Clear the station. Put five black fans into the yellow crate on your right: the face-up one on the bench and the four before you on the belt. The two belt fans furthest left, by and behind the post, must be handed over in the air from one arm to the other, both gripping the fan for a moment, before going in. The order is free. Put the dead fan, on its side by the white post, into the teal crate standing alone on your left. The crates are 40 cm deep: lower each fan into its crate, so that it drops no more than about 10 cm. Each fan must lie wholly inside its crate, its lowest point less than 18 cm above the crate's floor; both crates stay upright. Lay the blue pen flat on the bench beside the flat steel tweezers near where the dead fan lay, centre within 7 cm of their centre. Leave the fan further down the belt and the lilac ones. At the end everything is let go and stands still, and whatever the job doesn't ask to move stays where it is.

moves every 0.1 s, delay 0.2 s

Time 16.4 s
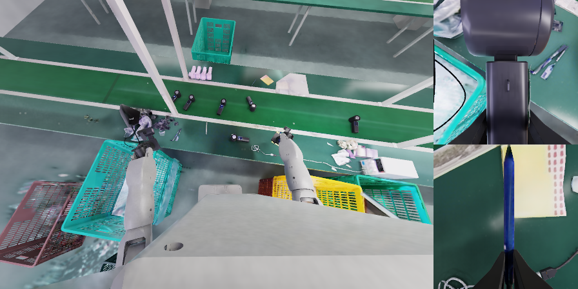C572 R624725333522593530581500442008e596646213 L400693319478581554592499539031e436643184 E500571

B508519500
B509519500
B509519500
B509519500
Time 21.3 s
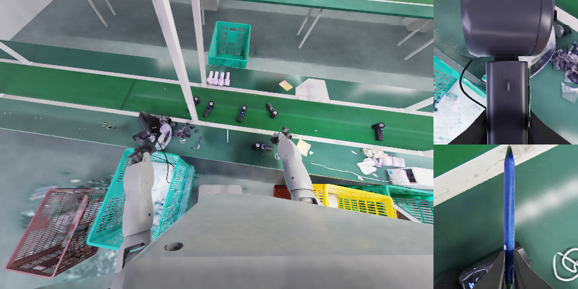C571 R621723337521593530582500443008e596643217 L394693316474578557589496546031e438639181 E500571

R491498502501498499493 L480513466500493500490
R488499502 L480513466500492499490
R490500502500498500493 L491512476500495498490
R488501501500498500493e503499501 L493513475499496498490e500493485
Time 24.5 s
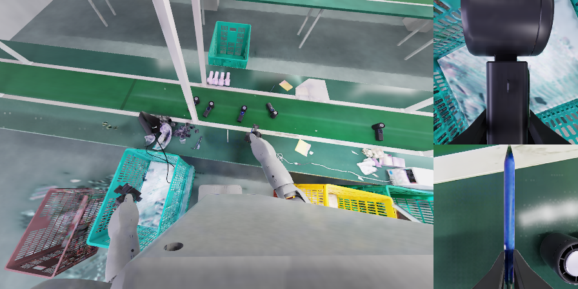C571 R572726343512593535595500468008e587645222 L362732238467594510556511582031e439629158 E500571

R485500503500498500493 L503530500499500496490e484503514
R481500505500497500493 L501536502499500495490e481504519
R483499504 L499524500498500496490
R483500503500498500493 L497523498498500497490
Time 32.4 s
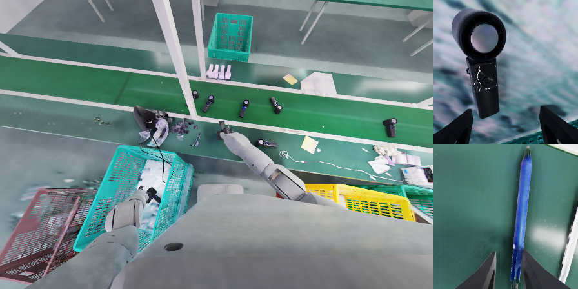C570 R514728352492593537598501520024e577642247 L367789235499600500557500582062e420639224 E500571

R501499499 L500501501
L500498501
L501493500500500501500e510509438
Re507500504 L501490499e511510429
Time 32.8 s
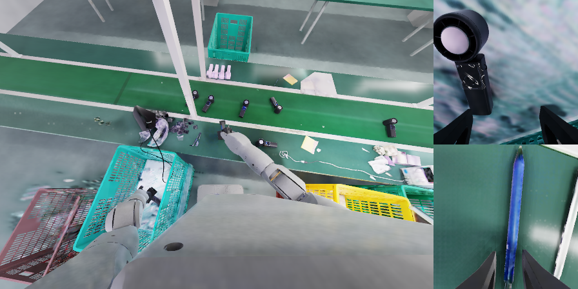C570 R516728352493593536598500519024e577642248 L367789235499600500557500582062e420640223 E500571

R498497500e509499505 L504480495501500503500e516508407
R501494502 L507468488500501504500e521504398
R501491504 L509457488501501505500e525499397
R499492503 L509453488501501505500e524496406
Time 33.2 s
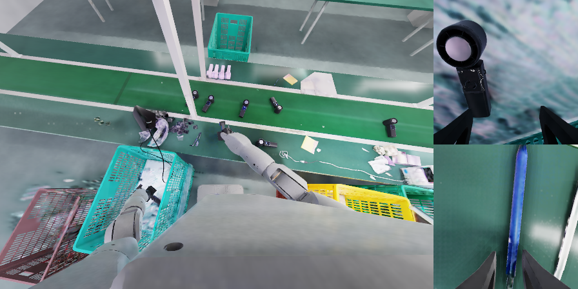C570 R516728351493593535598500520024e579642248 L366786238497600501557501582062e422641210 E500571

R498494500 L509446492502500506500e525492411
R499494499e510498505 L508441492502500507500e525489416
R500493500e512497506 L508439491502500507500e525487424
R503491503 L509440490502501507500e524485432
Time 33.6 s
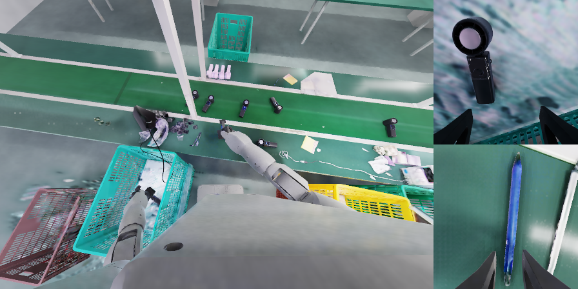C570 R516725352493593536598500519024e581642249 L367776237492600501557503582062e427640189 E500571

R503489505 L510443491502501507500e522485441
R499489503 L510450491501500506500e518485451
R497490500 L510458493501500505500
R498490499e510498504 L507463495501500504500
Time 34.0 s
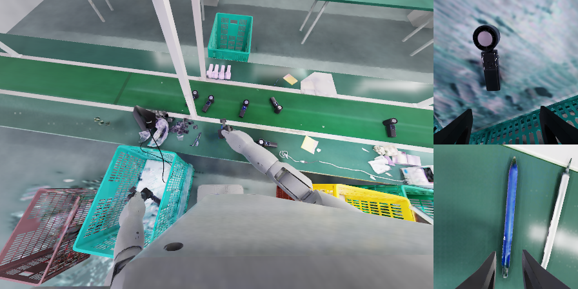C570 R516721352493593536598500519024e584641250 L369756235483599504557506582062e434636169 E500571

R500489500e512497506 L506465496501500504500
R502489501 L507465497502500504500e508487474
R503487504 L507465497502500504500e505486474
R499487502 L504465495501501505500
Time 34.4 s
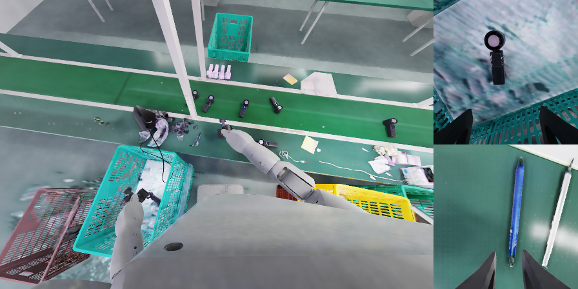C570 R516717351493593535598501519024e586640251 L371740234477597505556509583062e439631157 E500571

R498488500 L503465496501501506500
R498488499e510497505 L506465497501500505500
R499488500e512496507 L506465497501500504500
R502488502 L505465497501500504500e509489482
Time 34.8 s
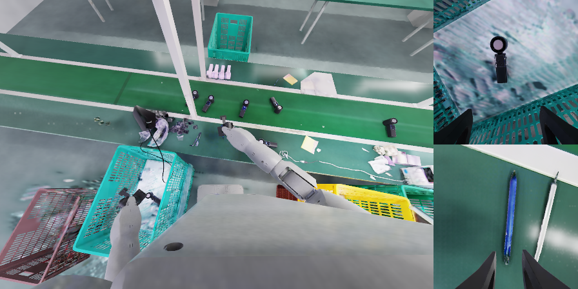C570 R516712352493593536598500519024e588640251 L372726234471595507556511582062e442626149 E500571

R502486505 L505465496501500505500
R500487502 L504467497501500505500
R498493499e508497506 L504479497
R498495499e510495508 L503485497501500502500
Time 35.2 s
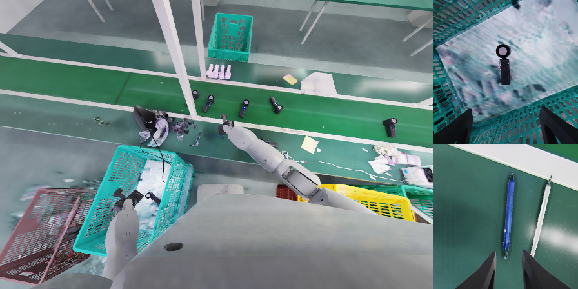C570 R516707352493593536598500519024e591638253 L374711234464593509555513582062e446622142 E500571

R501494503 L502485498
R503493504 L502484496500499502500e512499496
R500495502 L502487497e513501498
R498497499e508496507 L504491499500500501500
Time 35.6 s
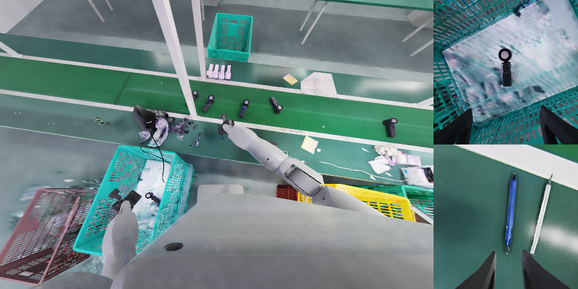C570 R516704352493593536598500519024e593637254 L374704233461592510554514583062e448620139 E500571

R498498499e510494509 L503494499
R501496503 L501493500500500501500
R503495505 L501494498
R501496503 L501494498500500501500
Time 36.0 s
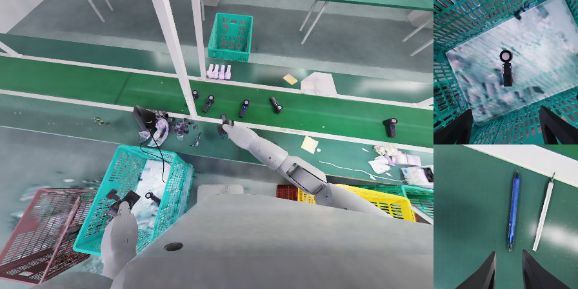C570 R515703351493593535598500520024e595635256 L375699233460591510554514583062e451620139 E500571

R499498500e507495508 L501495498
Re507495507 L501497498
R501498504 Le506503501
R501498505 L500502498
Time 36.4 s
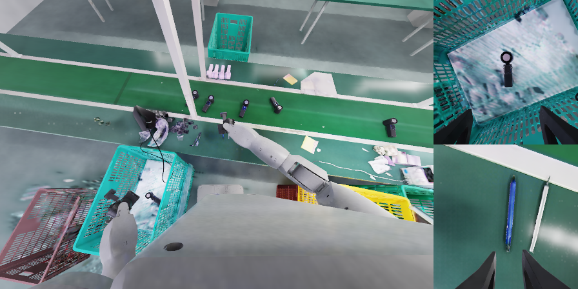C570 R516702351493593535598501519024e596634258 L375697233459590511554515583062e452619138 E500571

L500502499
R499502499 L501502501
L501502501
L500502500
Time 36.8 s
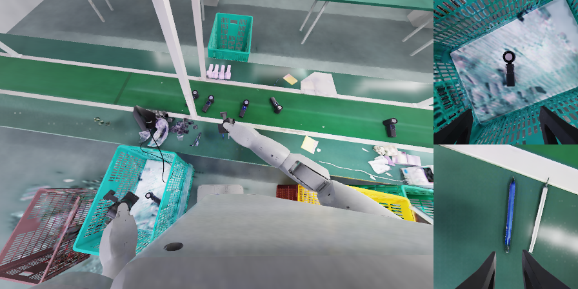C570 R516701352493593536598500519024e598633259 L375696232458590510554516583062e453619138 E500571

L500502500
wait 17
B506501495
B511500489
B515499484
B519498482
B520498481
B520497481
B520496481
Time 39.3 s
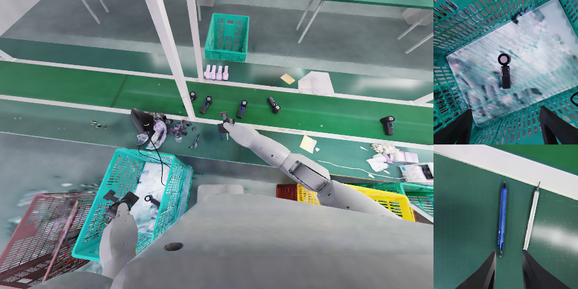C571 R523700348493593536598501518024e604632254 L381695230459590510554516582062e458617135 E500571

B520495481
B520495481
B520495481
B520496481
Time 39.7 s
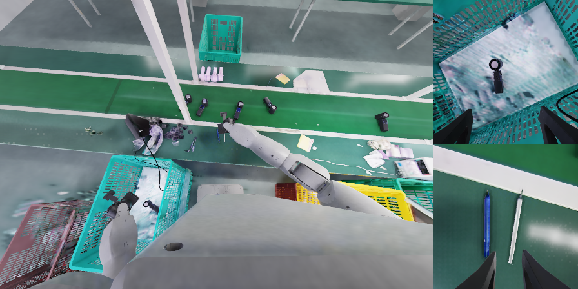C570 R516701351493593536598501518024e597633257 L374696232459590510554516583062e452619137 E500571

B520496481
B520496481
B520496481
B520496482
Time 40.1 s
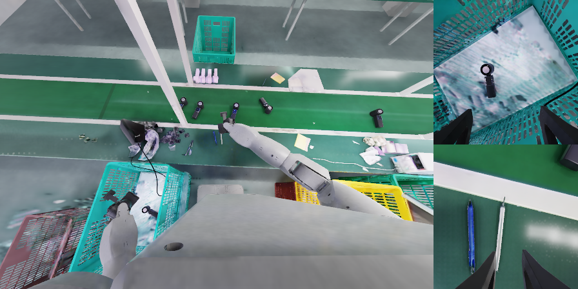C570 R515700351493593536598501518024e595632257 L372695233459590510555516582062e449618138 E500571

B520495482
B520495481
B520495481
B520496481
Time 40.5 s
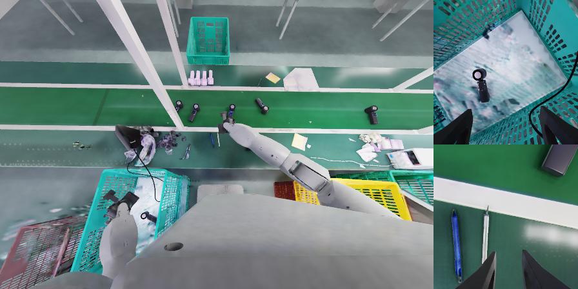C571 R515701351493593536598501518024e596633257 L374696232459590510554516583062e452618137 E500571

B520496481
B520496481
B520496481
B520496481
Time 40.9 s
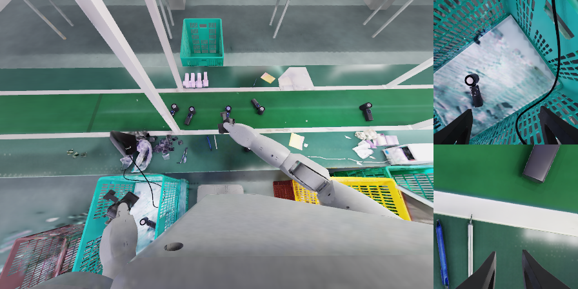C570 R518700352493593536598501519024e599632259 L377695232459590510554516583062e455618138 E500571

B520496481
B520496481
B520496481
B520496481
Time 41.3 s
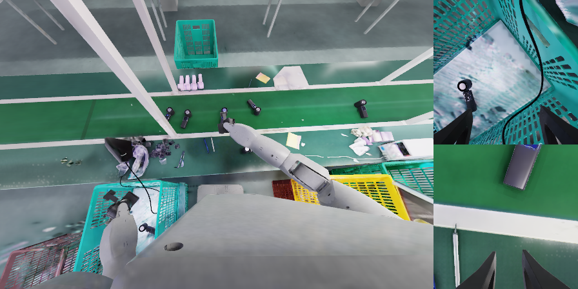C570 R520696351493593536598501518024e600628257 L378691232459590510555516582062e455613137 E500571

B520496481
B520496482
B520496482
B520496481
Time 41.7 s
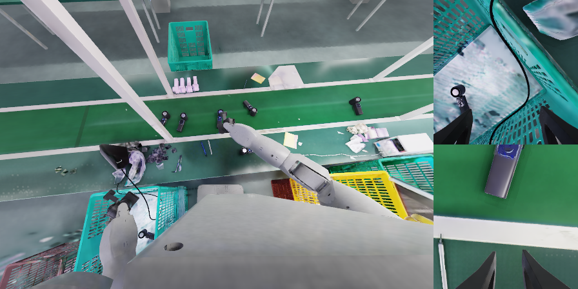C571 R517700350493593536598501519024e599633257 L376696231459590510554516583062e454618136 E500571

B520496481
B515497487
B510497492
B506498497
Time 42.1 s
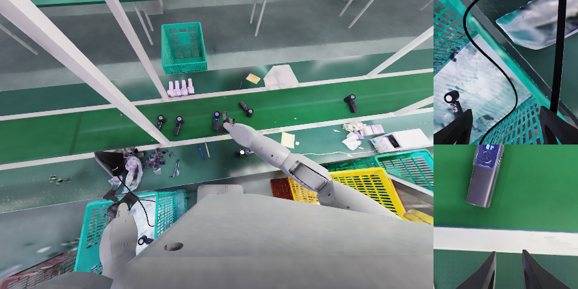C570 R515701352493593536598501518024e596633258 L373696234459590510555516582062e450619138 E500571

hold
hold
hold
hold
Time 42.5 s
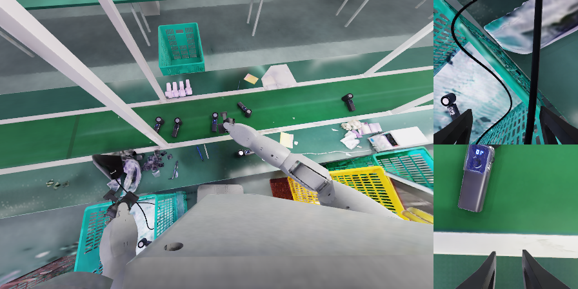C570 R514699353492593536598500520024e596631261 L374694232458590510553515584062e453617139 E500571

R498502501500500501540 L501498513502504500500
R497502503500501501540 L501494526505509499500
R497502503500502502528 L499491536506513498500
R496502503500501502508e502497508 L497489538506513498500
R496501503e503495510 L497491532505512498500
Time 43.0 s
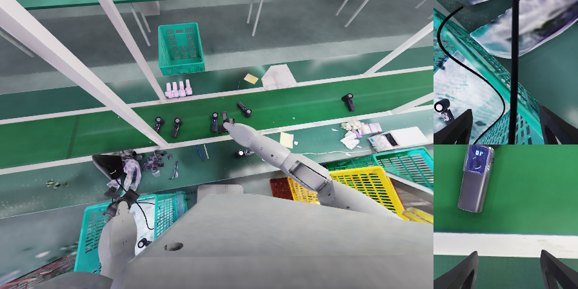C570 R514699354492593536598501519060e596631261 L375693239461591517559510580062e450617139 E500571

R497499505500501501500 L499493533505512498500
R500499507 L500493535505513498500
R499502505500502501500 L500493534504512498500e460494507
R497502504499502502500e501497508 L498493534504512498500e457492509
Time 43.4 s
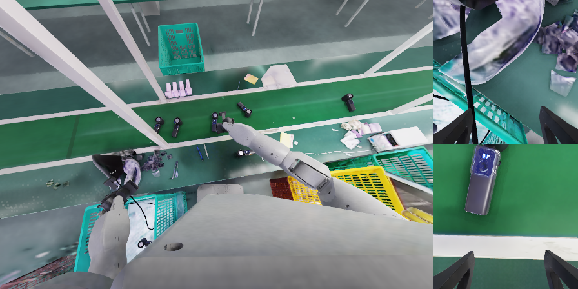C570 R512699354490593536598503518064e596630264 L375689253468590531572501570062e437615140 E500571

R494502503499502502500e500496509 L498493536505514497500
R496499506500501502500 L497494533505512498500
R497499507500502502500 L497495533504512499500
R497502506500502502500 L499496536504513498500
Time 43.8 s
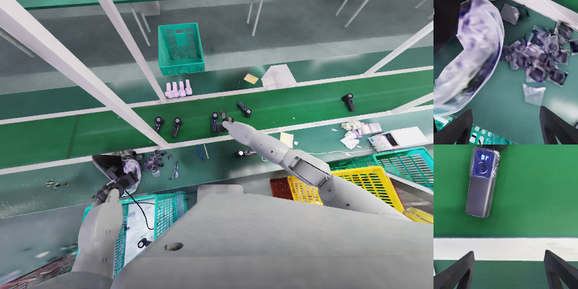C570 R511700355490593535599505516064e596629265 L375685266479588542583494555062e422613144 E500571

R495503504500502502500 L499495535504513498500
R492502504499502503500 L495493537505513499500
R492501505499502503500e496498507 L496495538505513499500
R493501504499502503500e498498508 L497498534503512499500
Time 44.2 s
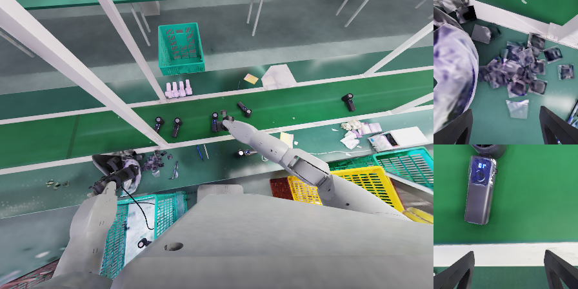C570 R511700357489593536599507513064e595629266 L376684279490586549591487540062e409610150 E500571

R494500507500502502500 L497497536503513499500
R495501507500503502500 L497497538503514498500
R494502505500503503500 L496498535503512499500
R491502504499502503500 L494497537503512499500
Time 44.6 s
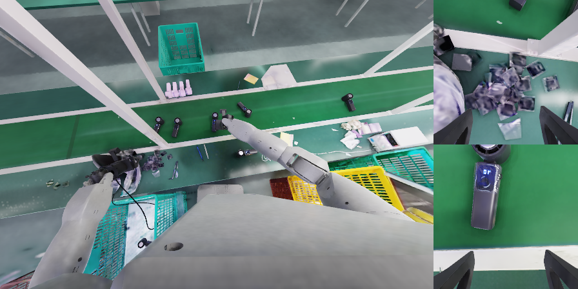C570 R509700359488593535599510510064e594628268 L376683292503584554596482522062e396607160 E500571

R492502505499502503500 L496500539503514499500
R492502504499502503500 L496502534501513499500
R492501504499502503500 L491500537502511500500
R493502505499502503500 L493504540502510500500
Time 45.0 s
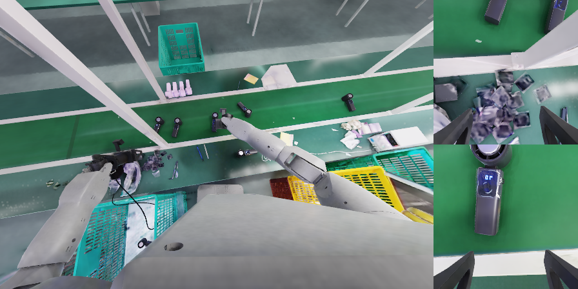C570 R508701361486593535599513506064e592628269 L377684304517582554597478504062e384604173 E500571

R493502505499503503500 L494508542502509500500
R494501504500502502500 L494503532502506500500
R494501504500502502500 L493505533502504501500e492503534
R493501504500502502500e497499505 L494511535502504500500
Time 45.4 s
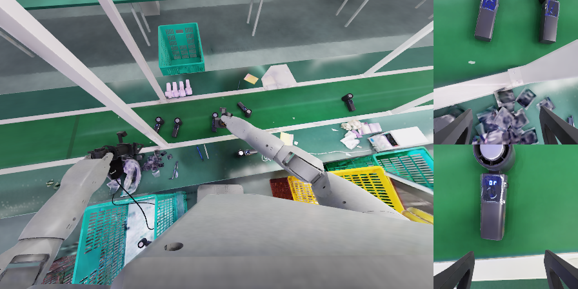C570 R506701363484592535599516503064e590628269 L376687317525581553597476491062e377602187 E500571

R493502504499502503500e496499506 L495514536501504500500
R495499505 L494506532502503500500e503511531
R497500503 L495502525e503509522
R496502503500501501500 L496506525
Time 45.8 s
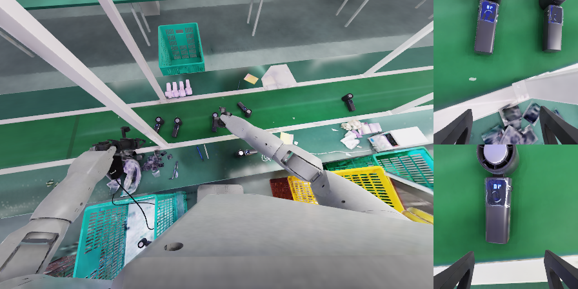C570 R504701364482592535598519500064e589628271 L375691326528581551596476485062e376604199 E500571

R495502502 L499510516
R494501503500501502500 L500514520501501500500
R495500502 L500509516
R495500504499502502500 L498509525
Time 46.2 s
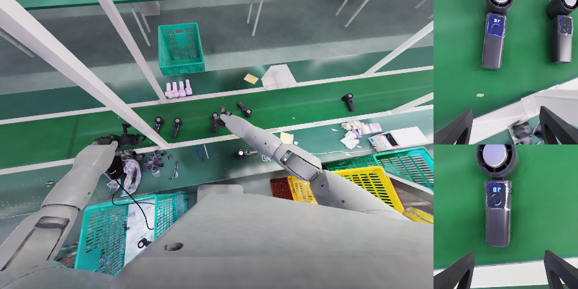C570 R504702365482592535598519499064e588628271 L373694333528581552596477484062e378607207 E500571

R495501503 L497508523
R495501504500501502500 L497511523
R494501503500501502500 L500511521
R495501503 L501511519
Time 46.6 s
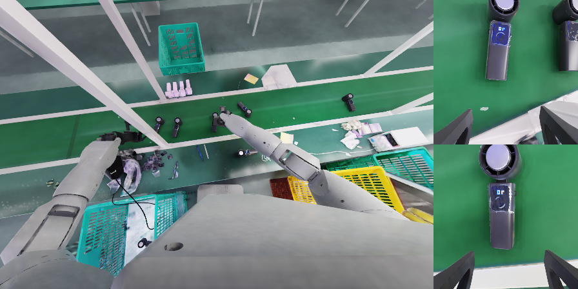C570 R503702366481592534598521497064e586628271 L372698340528581552596477483062e381611215 E500571

R496501502500501501500e500498505 L500509517
R496500502e501498505 L500506514
R498499503500501501500 L500505511
R499500503 L501506509
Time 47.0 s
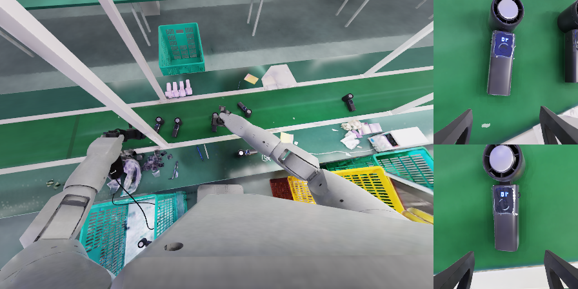C570 R501702367480592534597523496064e586628272 L372701346529580552596477483062e384613222 E500571

R499502501 L501506508
R499502501 L501506508
R498502501500500501500 L501506508
R497501501 L501504506
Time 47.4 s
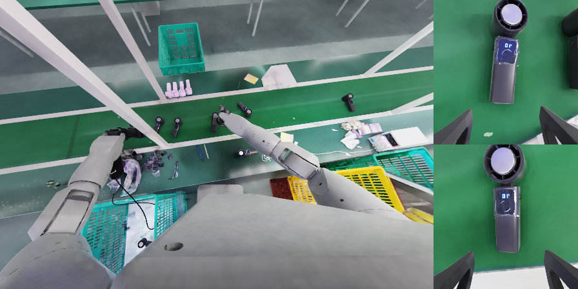C570 R501702367480592535597523495064e586627273 L372703349528580552596477483062e385615225 E500571

R497501500 L501502504
R498501500 L501502502
R497501500 L501502501
R497500500 L501502500
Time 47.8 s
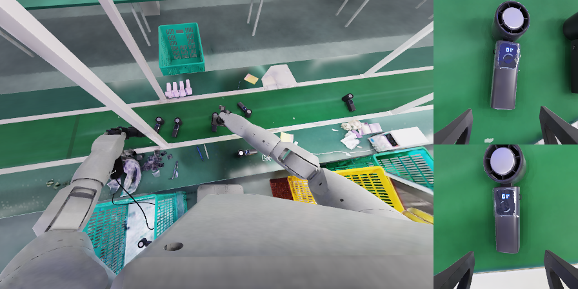C570 R502702367480592534597523495064e586627273 L372704350528580552596477483062e386615227 E500571

R498501500 L501502500
L501502501
L501502501
L501503500
